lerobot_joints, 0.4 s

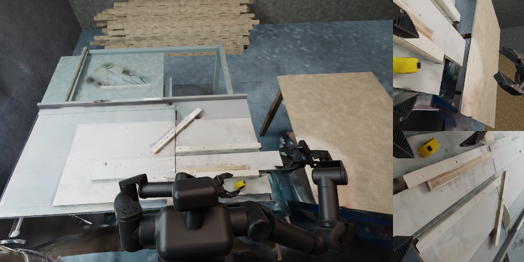R joints 41 -60 -56 -102 -32 18 85, 354 -462 186, 36 68 -64, 88 -47 -1, 108. L joints -48 24 -86 -128 57 34 29, 251 -243 110, 29 -88 -37, -95 -31 0, 85. Camera -137 3 1248, 55 -4 -84, -6 -100 0
{"right_j1.pos": 41.0, "right_j2.pos": -60.5, "right_j3.pos": -55.7, "right_j4.pos": -101.6, "right_j5.pos": -31.7, "right_j6.pos": 17.8, "right_j7.pos": 84.6, "right_grip.pos": 100, "left_j1.pos": -47.6, "left_j2.pos": 23.6, "left_j3.pos": -85.7, "left_j4.pos": -128.2, "left_j5.pos": 56.7, "left_j6.pos": 33.9, "left_j7.pos": 28.9, "left_grip.pos": 79}

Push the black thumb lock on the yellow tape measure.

{"right_j1.pos": 41.0, "right_j2.pos": -60.5, "right_j3.pos": -55.7, "right_j4.pos": -101.6, "right_j5.pos": -31.7, "right_j6.pos": 17.8, "right_j7.pos": 84.6, "right_grip.pos": 100, "left_j1.pos": -47.4, "left_j2.pos": 23.6, "left_j3.pos": -85.4, "left_j4.pos": -128.4, "left_j5.pos": 57.2, "left_j6.pos": 34.5, "left_j7.pos": 29.7, "left_grip.pos": 80}
